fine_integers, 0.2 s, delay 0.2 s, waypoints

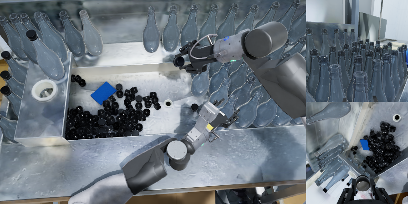R 537 -111 355, 34 59 -73, -77 -27 -58, 28. L 474 -283 158, 63 -76 -15, -76 -65 7, 55. Camera 101 0 983, 44 -3 -90, -7 -100 0
53701,-11080,35499,-20485,12327,219,2811,47361,-28318,15766,18557,-7910,15425,5548

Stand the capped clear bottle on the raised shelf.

53748,-11124,35531,-20501,12325,193,0,47476,-28506,15747,18528,-7925,15387,5634
